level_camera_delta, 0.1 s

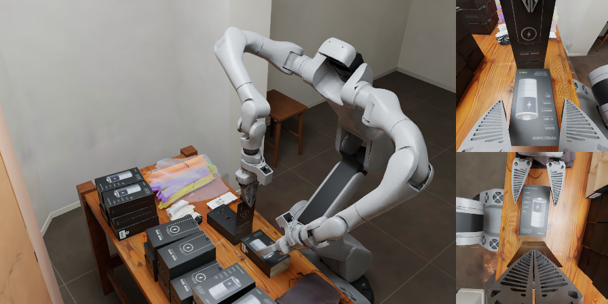R 81 1134 1313, 0 100 0, -75 0 -66, 0. L 162 1257 1209, -40 75 53, 80 0 59, 114. Base. Head 0 49. Camera 1353, 0 56 83, 100 0 0

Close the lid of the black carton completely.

R495503506 L500500500500500500501 B500500500 E500500
